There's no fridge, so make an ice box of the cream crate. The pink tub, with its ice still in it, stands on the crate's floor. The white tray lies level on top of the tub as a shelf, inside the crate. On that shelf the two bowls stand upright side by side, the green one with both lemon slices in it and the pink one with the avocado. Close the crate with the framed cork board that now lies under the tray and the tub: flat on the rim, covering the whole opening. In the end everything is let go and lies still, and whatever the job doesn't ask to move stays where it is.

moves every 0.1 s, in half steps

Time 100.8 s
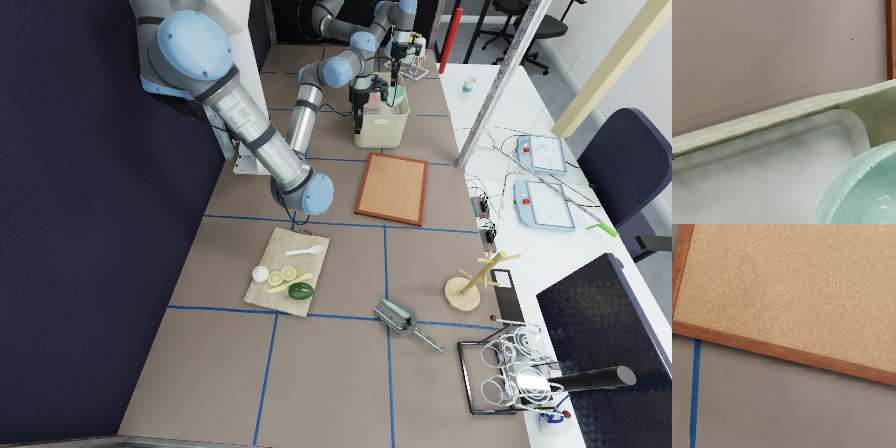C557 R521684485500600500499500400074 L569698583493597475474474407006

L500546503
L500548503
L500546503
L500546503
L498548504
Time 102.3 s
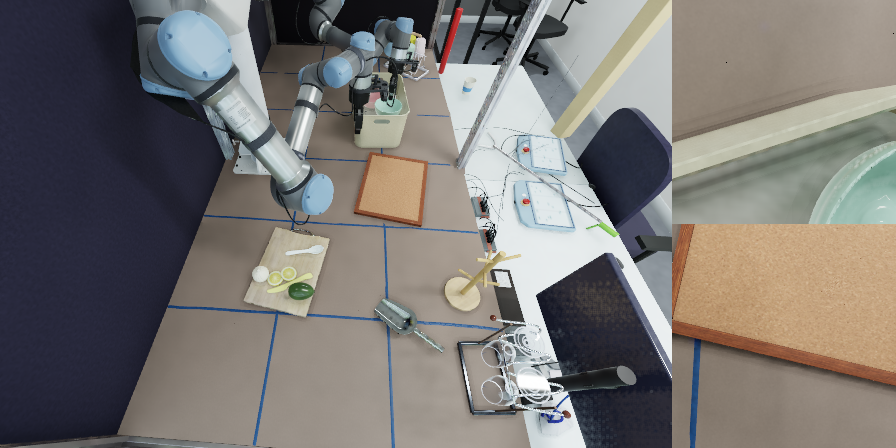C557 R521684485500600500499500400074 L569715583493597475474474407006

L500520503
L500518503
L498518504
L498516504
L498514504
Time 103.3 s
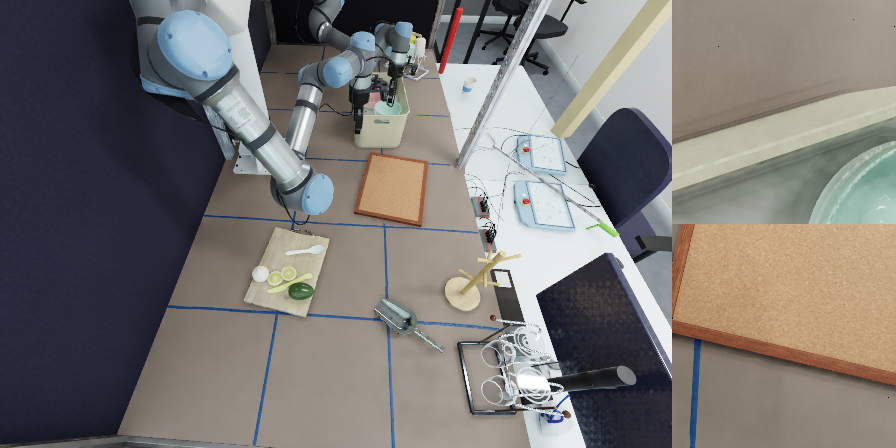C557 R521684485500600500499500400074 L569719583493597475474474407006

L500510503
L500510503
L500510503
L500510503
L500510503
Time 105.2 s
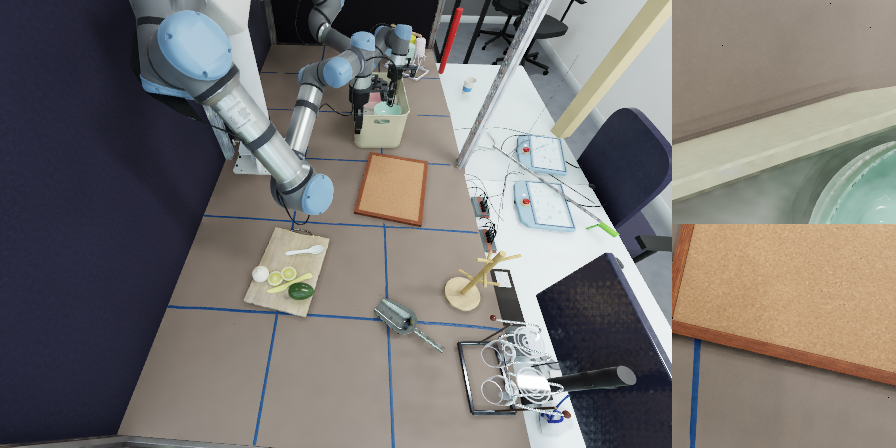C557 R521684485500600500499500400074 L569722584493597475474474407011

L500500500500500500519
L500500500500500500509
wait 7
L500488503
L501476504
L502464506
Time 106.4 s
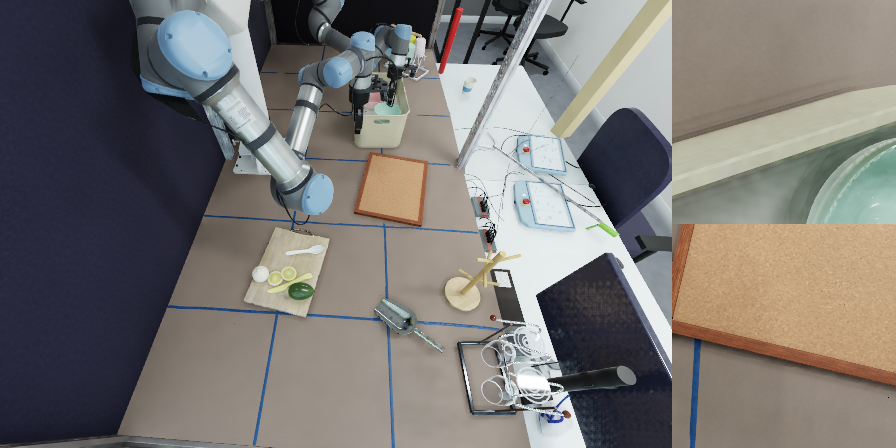C557 R521684485500600500499500400074 L568721584493597475475474407025

L504460507
L504456507500500500540
L502454506500500500540
L502450506500500500540
L503452503500500500540
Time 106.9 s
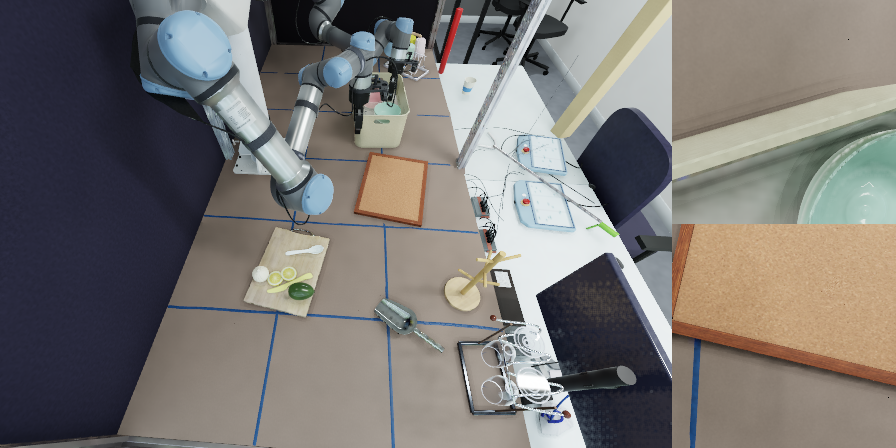C557 R521684485500600500499500400074 L569715585493597475475474407045

L501452502499500498540
L503450500499500498536
L503448497499500498523
L503452497499500498523
L503450497500500500512
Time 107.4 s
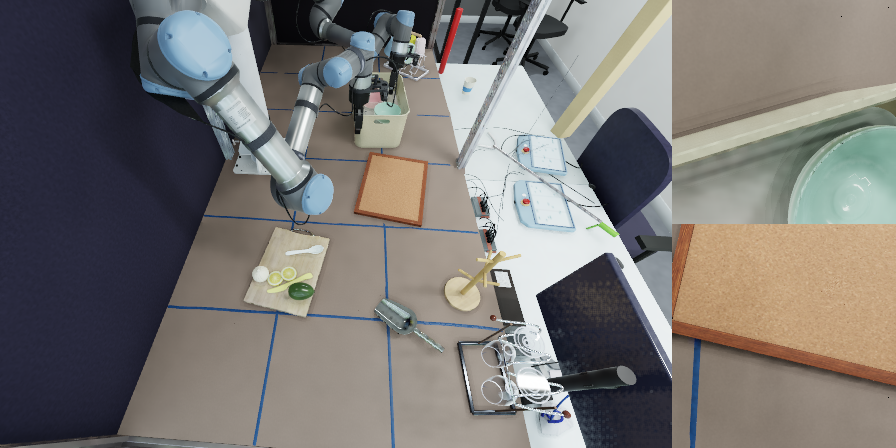C557 R521684485500600500499500400074 L569708585493597475475474407087

L503448497
L502448499
L502450499
L502462499
L503472497
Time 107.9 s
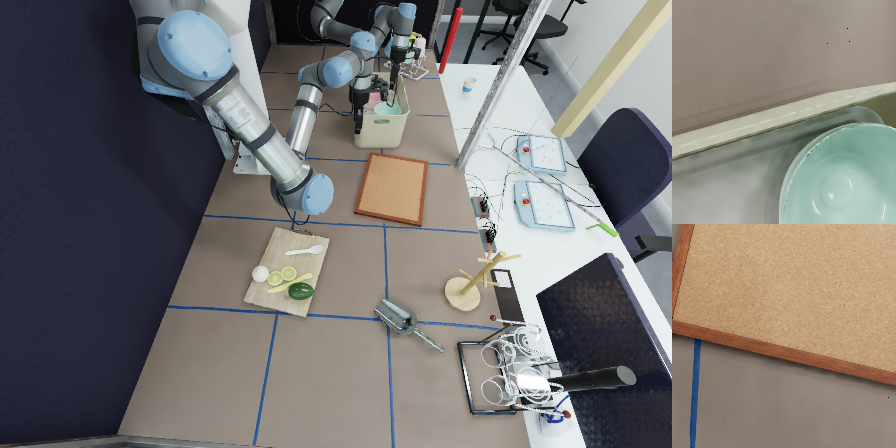C557 R521684485500600500499500400074 L569702585492597475475474407087

L503482497
L503488497
L503492497
L502494496
L500494497
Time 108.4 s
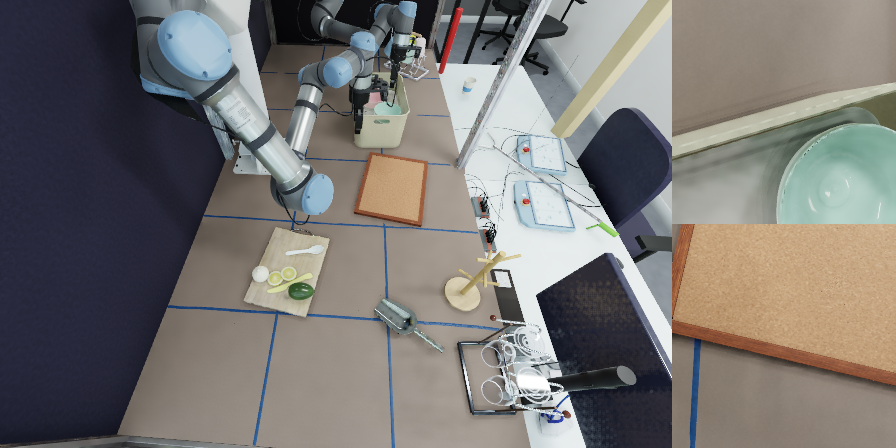C557 R521684485500600500499500400074 L569701585493597475475474407087

L500496497
hold
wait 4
L503500532503500497500
L507494609508500494500
L504484725515500490500
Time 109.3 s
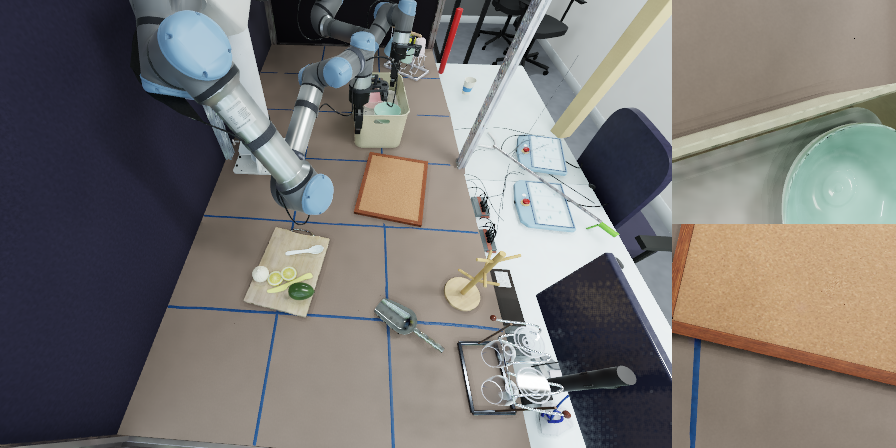C557 R521684485500600500499500400074 L569700589494597476474475407087

L503486711514500491500
L484472804520500489500
L480476737516500492500
L448460818522500492500
L452468747516500494500
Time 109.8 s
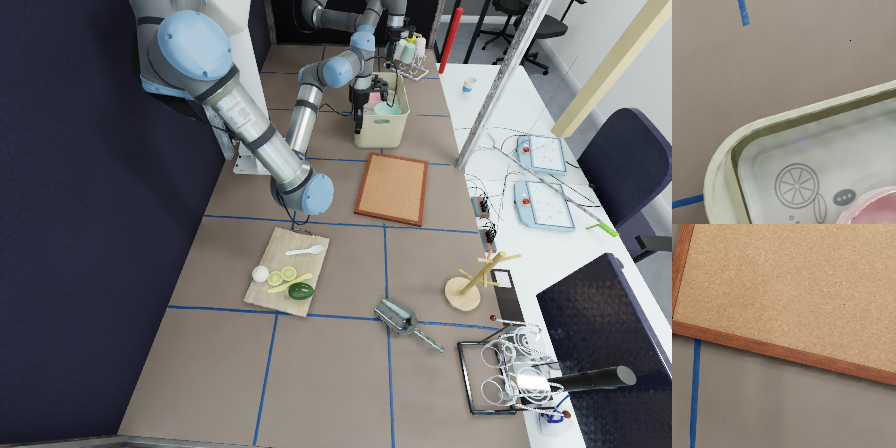C557 R521684485500600500499500400074 L568696628499599485473485405087

L409454814522500495500
L421464741516500497500
L379452784519498498500
L400462712514498499500
L365456733516498500500
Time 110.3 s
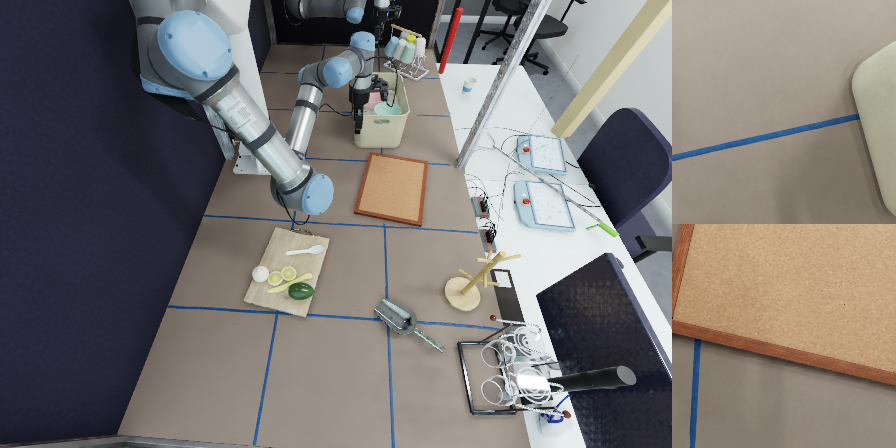C557 R521684485500600500499500400074 L554689668501600494473495404087

L394466670511498501500
L379466670511498501500
L393472637510500502500
L418480599507500502500
L446488563
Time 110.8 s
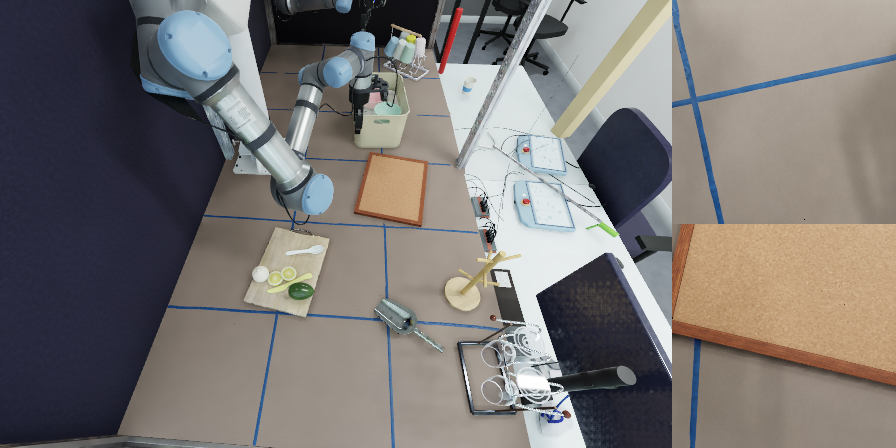C557 R521684485500600500499500400074 L539684691501600500473500404087

L470494535
L484498518
L490500510
L494500505
L497500503
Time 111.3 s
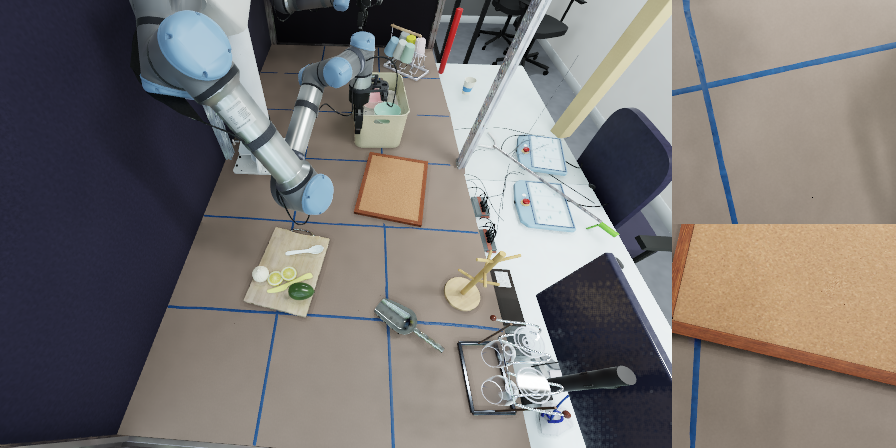C557 R521684485500600500499500400074 L536683695500600500473500404087

hold
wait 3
R499506496500502500500
R494526484500508500500
R489556465498516501500
R479592440497524503500
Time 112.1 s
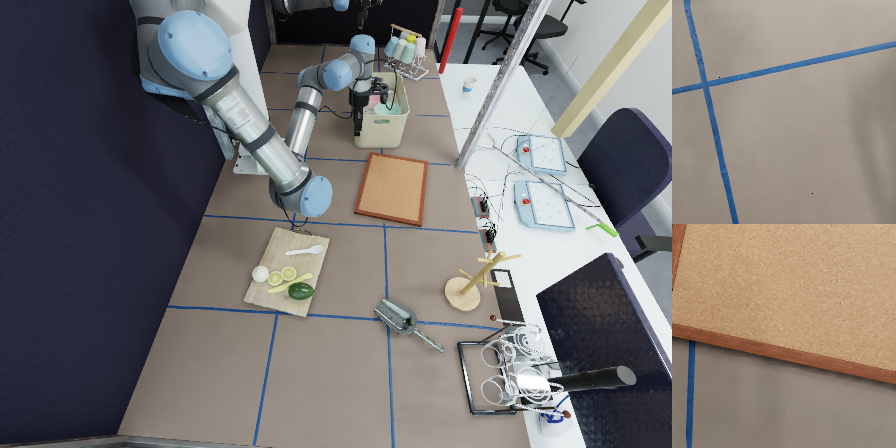C557 R521686483500600500496500400074 L536683695500600500474500404087

R466628411495534504500
R452658382494544502500
R434680354493552504500
R416694326491560502500
R428650360493546501500
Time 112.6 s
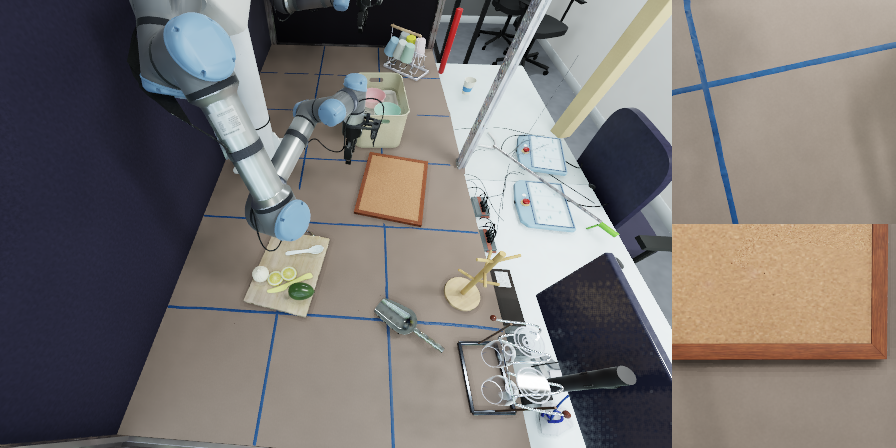C557 R514710465498600497473496404074 L536683695500600500474500404087

R413650341491552502500
R394646321490556500500
R413614354493544501500
R392616328492552499500
R375608308489556499500
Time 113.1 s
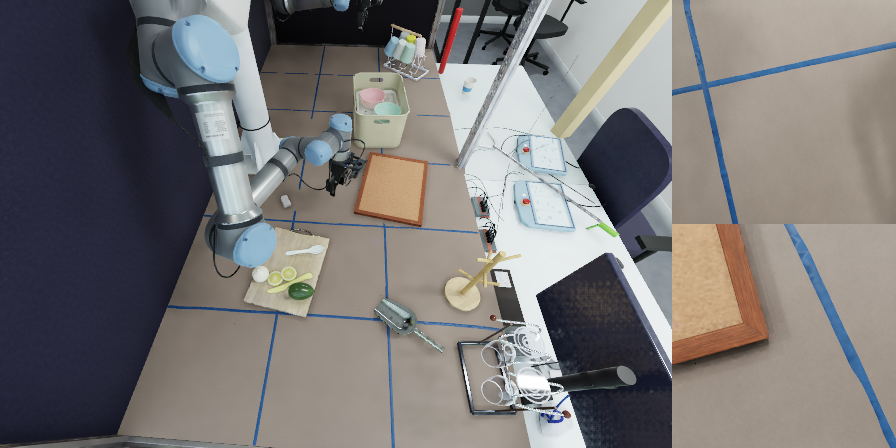C557 R500731441496600493449492414074 L536683695500600500473500404087

R396582342492546499500
R380576319490552498500
R367564304489556496500
R350552284489562496500
R380536327490548498500
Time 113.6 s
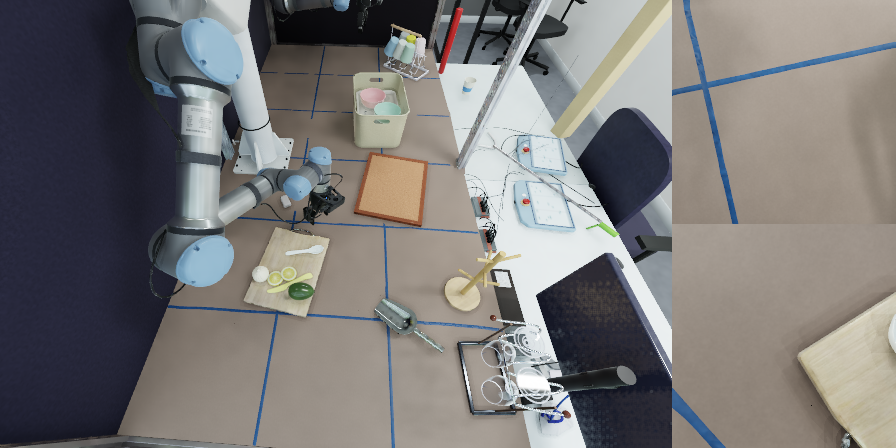C557 R481743412494599489427488433074 L536683695500600500473500404087

R376518325489550496500
R380502329491548495500
R376490328489550493500
R381480334489548493500
R393472352491544495500
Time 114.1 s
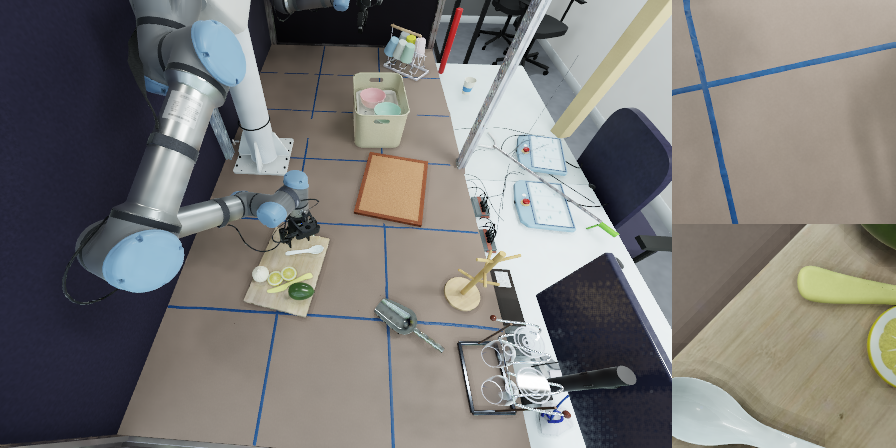C557 R463744386494599485412487455074 L536683695500600500473500404087

R414470379492536496500
R437474412495526497500
R460480445496516498500
R476488468499510498500
R487494485
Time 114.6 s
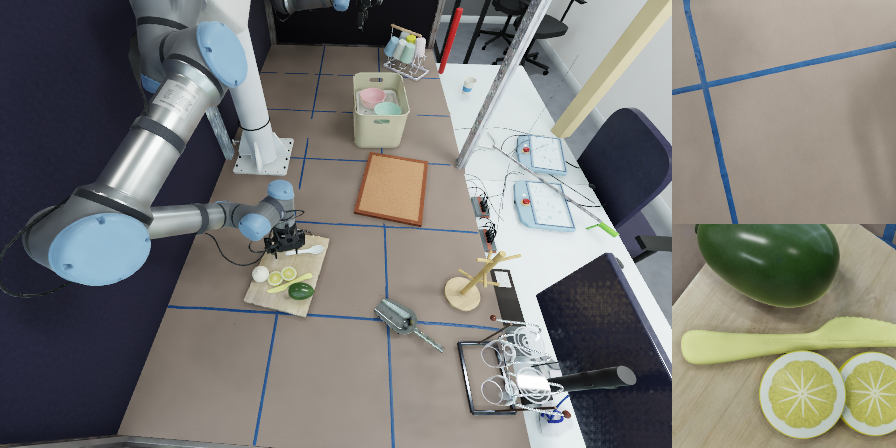C557 R454740373493598483406488467074 L536683695500600500474500404087

R494496492
R497498497
hold
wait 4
R501506492
R503512482
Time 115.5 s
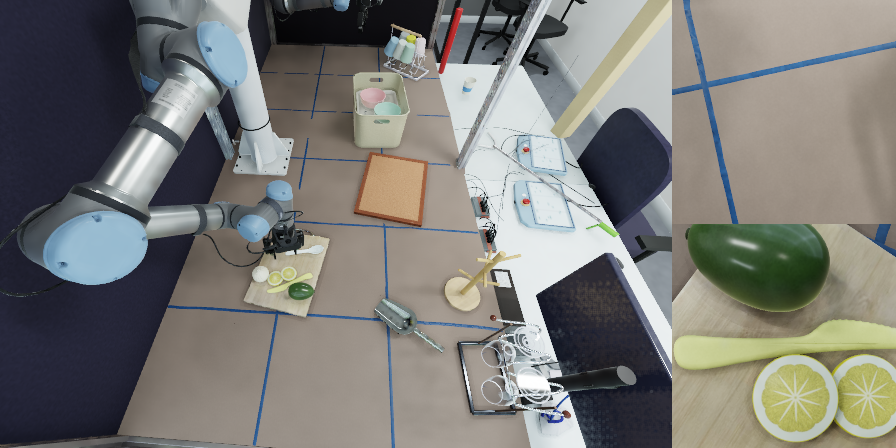C557 R453740373493598483406488468074 L536684695500600500474500404087

R503520472
R504524463
R505526462
R505526462
R505528462
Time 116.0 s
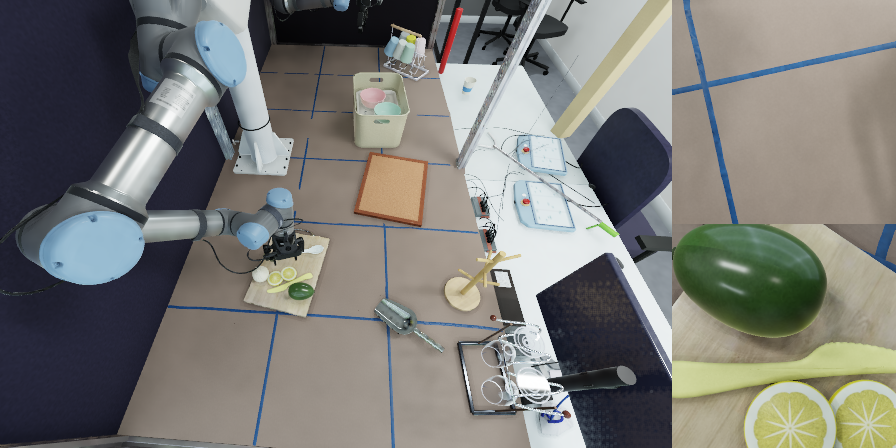C557 R453743367493598483406488468074 L536683695500600500474500404087

R506526464
R506522472
R505522475500498500505
R505522478500498500505
R505522481500498500505
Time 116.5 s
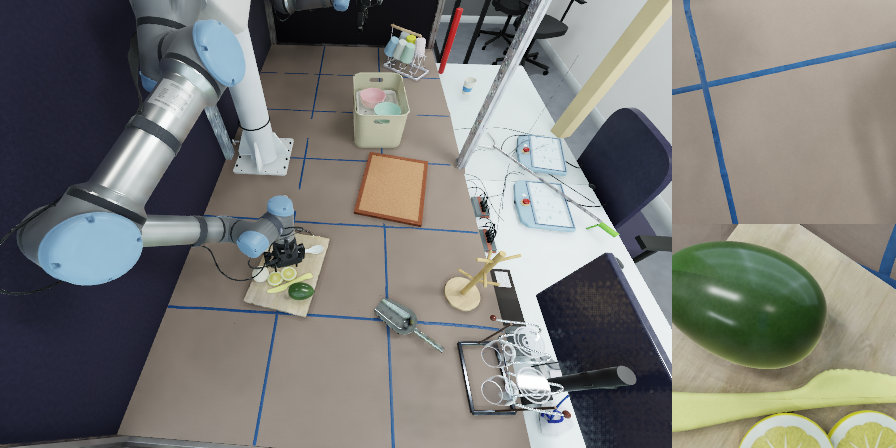C557 R454747363493598483406488468075 L536683695500600500474500404087

R504524483500498500506
R503524487
R502524490
R502522493
R502522496
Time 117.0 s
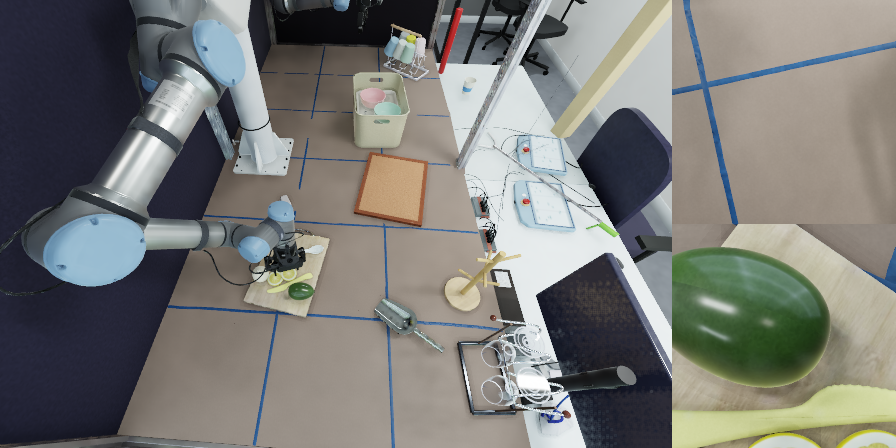C557 R454750361493598483406488467080 L536683695500600500473500404087

R503522497
R503520500
R503518500
R503518503
R501516502
